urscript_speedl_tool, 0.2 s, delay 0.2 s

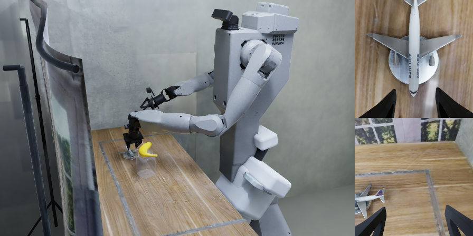R -217 709 2116, -87 44 -23, -26 0 97, 69. L -262 861 1863, -14 94 32, 91 -1 42, 45. Camera 936, 0 34 94, 100 0 0

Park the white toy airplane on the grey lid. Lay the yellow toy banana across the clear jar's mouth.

speedl(in_tool([0.000, 0.000, 0.000, 0.00, 0.00, 0.00]), a=5) # right
rq_move(57) # right
speedl(in_tool([0.024, 0.116, -0.072, 0.16, 0.36, -0.23]), a=5) # left
rq_move(126) # left
